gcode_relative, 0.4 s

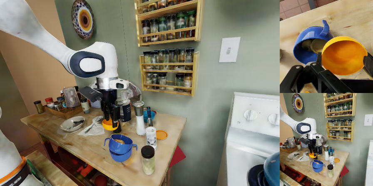R 338 -148 153, -11 3 -99, 31 95 -1, 72. Camera 17 -540 460, 78 53 -34, 53 -84 -8

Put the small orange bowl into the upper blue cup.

G91 G1 X2.0 Y-25.1 Z-1.6 A0.2 B1.3 C-0.7 S32.5
